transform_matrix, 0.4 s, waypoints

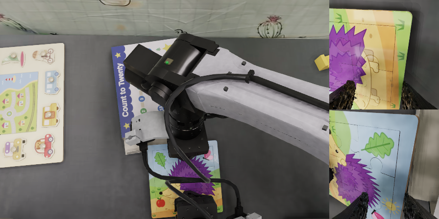R 170 -17 64, -29 -4 -96, 95 9 -29, 38. L 61 -25 36, 45 7 -89, -89 -5 -45, 49. Camera 80 24 620, 29 -1 -96, -1 -100 0
right matrix: -0.100 0.952 -0.288 0.170 0.995 0.093 -0.037 -0.017 -0.008 -0.291 -0.957 0.064; gripper: 0.038
left matrix: 0.078 -0.891 0.448 0.061 -0.996 -0.050 0.074 -0.025 -0.043 -0.452 -0.891 0.036; gripper: 0.049

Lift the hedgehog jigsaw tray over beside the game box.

right matrix: -0.124 0.908 -0.401 0.145 0.991 0.095 -0.091 0.001 -0.045 -0.409 -0.912 0.068; gripper: 0.037
left matrix: 0.120 -0.842 0.527 0.076 -0.993 -0.108 0.053 0.001 0.012 -0.529 -0.848 0.057
